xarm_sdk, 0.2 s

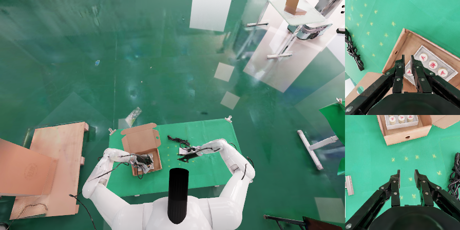R 374 -53 138, 6 59 -80, 100 -9 1, 31. L 350 176 131, 4 -43 -90, -59 72 -37, 12. Camera 55 0 1442, 48 -2 -88, -7 -100 -2
right.set_servo_cartesian([373.9, -52.6, 137.5, 179.3, -36.5, 85.0])
right.set_gripper_position(263)
left.set_servo_cartesian([350.0, 176.4, 130.7, -157.8, -13.0, -145.6])
left.set_gripper_position(104)

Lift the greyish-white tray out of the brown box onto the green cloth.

right.set_servo_cartesian([375.8, -61.9, 116.2, 179.2, -31.5, 86.4])
right.set_gripper_position(252)
left.set_servo_cartesian([352.0, 205.9, 122.7, -162.4, -7.8, -152.2])
left.set_gripper_position(99)
